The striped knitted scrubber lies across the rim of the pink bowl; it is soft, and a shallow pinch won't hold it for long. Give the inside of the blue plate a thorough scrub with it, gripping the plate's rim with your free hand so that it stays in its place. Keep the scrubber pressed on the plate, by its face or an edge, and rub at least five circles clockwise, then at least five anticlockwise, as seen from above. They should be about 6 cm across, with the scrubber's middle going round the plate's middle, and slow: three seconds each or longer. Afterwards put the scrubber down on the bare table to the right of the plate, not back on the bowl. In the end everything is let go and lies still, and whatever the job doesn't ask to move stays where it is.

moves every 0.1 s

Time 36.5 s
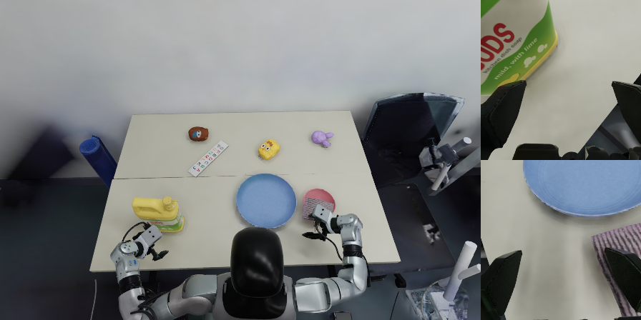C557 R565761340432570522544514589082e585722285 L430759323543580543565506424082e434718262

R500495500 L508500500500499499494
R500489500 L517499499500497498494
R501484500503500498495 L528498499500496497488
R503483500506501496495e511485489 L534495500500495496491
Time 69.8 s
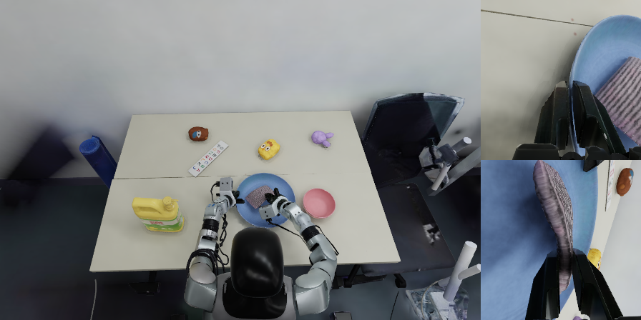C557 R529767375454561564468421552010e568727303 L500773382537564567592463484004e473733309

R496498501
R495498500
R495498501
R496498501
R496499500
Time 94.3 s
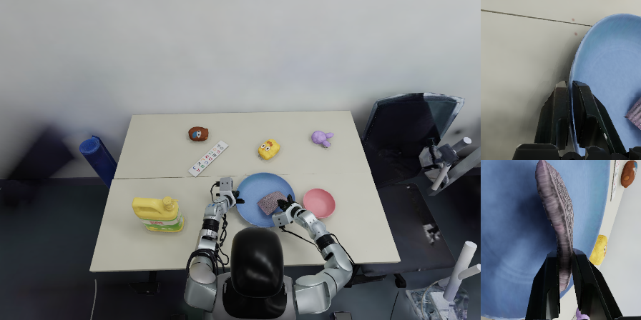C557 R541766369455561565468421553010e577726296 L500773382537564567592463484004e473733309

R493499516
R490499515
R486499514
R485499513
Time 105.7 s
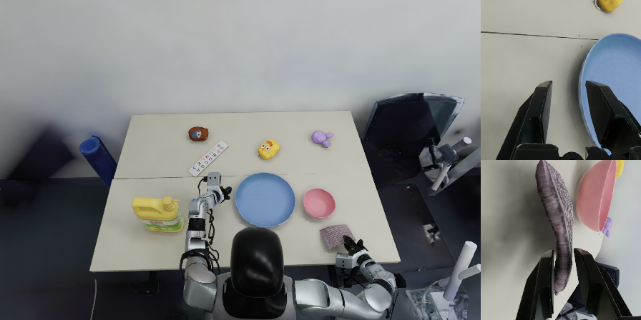C557 R603769331476553581487415551018e590716268 L489760380538566565592463484031e465731309

R500500497500500500515
R501500494500500500515
R503500488500500500510
R505499485
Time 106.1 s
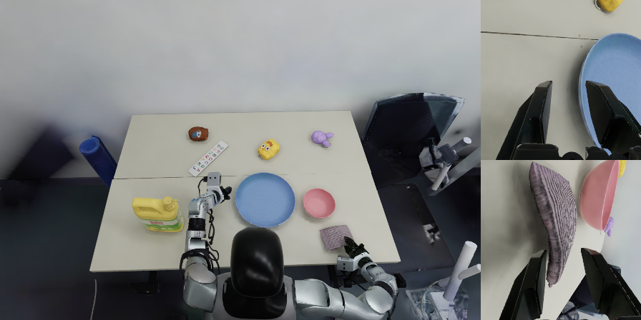C557 R603769329477554581487416552033e590716267 L489760380538566565592463484031e465731309

R506500481
R507500480
R506492481500499500507
R506485482500499500507
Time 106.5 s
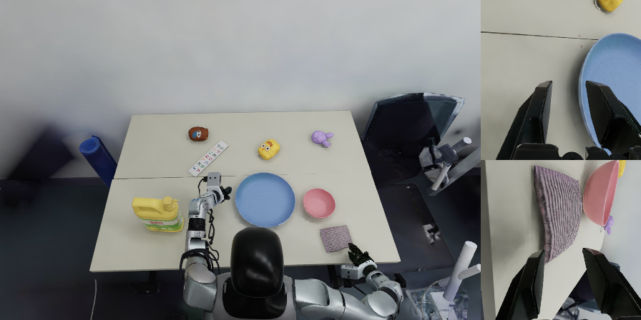C557 R606768320477555581486416553038e591713264 L489760380538566565592463484031e465731309

R504477486501500500512
R501473492503500502509
R500480499503500501505
R499489503503500501500
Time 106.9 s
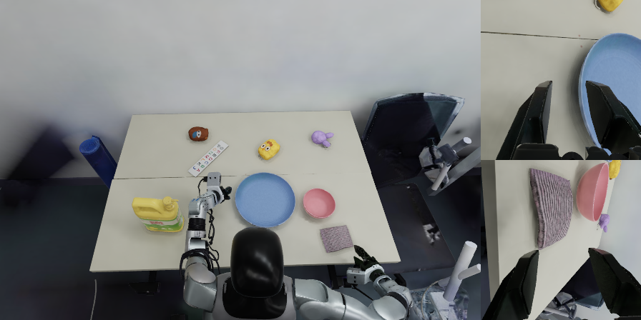C557 R607761317477554581486416552048e592707260 L489760380538566565592463484031e465731309

R499497502
hold
hold
hold
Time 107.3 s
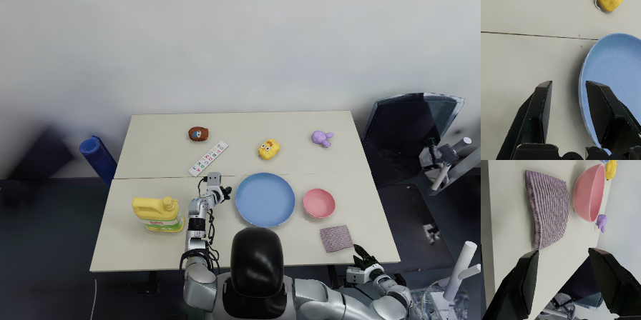C557 R606761317476553581486415551048e592707260 L489760380538566565592463484031e465731309

hold
hold
hold
hold
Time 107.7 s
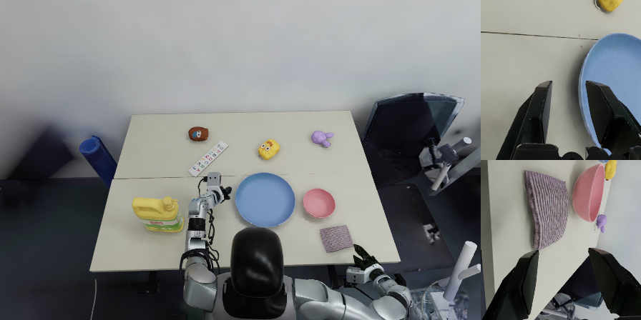C557 R606760317476553582486415551048e592707260 L489760380538566565592463484031e465731309

hold
hold
hold
hold
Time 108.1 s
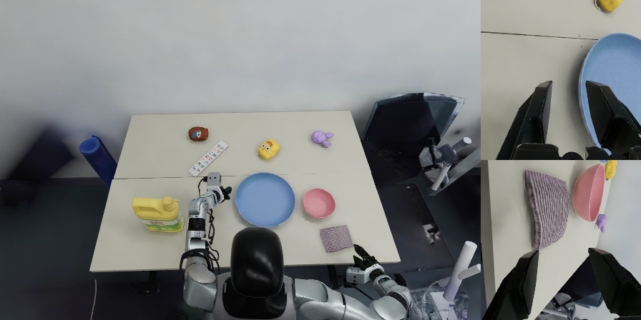C557 R607761317476553582486415551048e592707260 L489760380538566565592463484031e465731309

hold
hold
hold
hold
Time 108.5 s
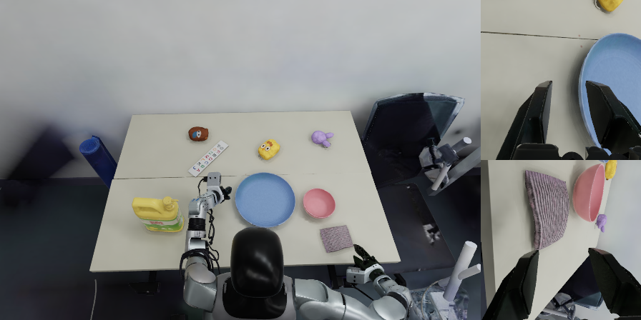C557 R607761317476553582486415551048e592707260 L489760380538566565592463484031e465731309

done
